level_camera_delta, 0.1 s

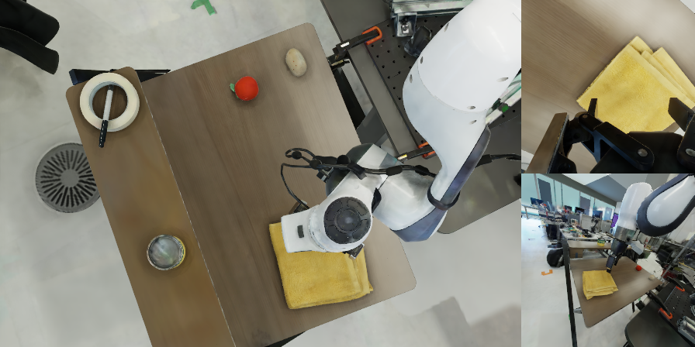R 123 1297 47, -1 100 -1, 81 0 -59, 89. Camera 1402, 0 99 13, 100 0 0

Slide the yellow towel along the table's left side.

R496510473502499499499
